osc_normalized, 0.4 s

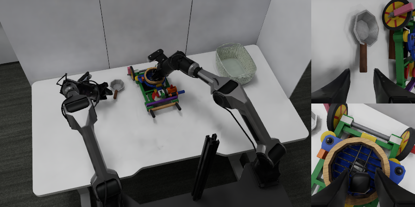R 524 13 96, 45 26 -85, 52 -86 1, 36. L 487 258 56, 24 -66 -71, -2 -73 68, 32. Camera -433 230 1231, 57 -12 -81, -21 -98 0

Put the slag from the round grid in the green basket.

[-0.002, 0.001, -0.002, 0.000, 0.000, 0.000, 0.28, 0.000, 0.000, 0.000, 0.000, 0.000, 0.000, 0.34]
